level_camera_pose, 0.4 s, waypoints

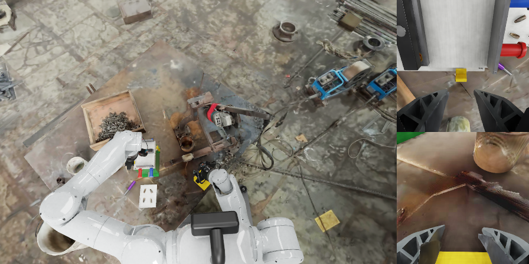R -5 1199 310, -48 75 46, 69 0 73, 46. L -348 1038 313, -25 97 -2, 6 -1 -100, 30. Camera 1213, -1 91 41, 100 1 0
R499800328452575546569500573046 L413759328475597498506499400030

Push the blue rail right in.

R499800328452574547570499572045 L414757314495599515506515401002
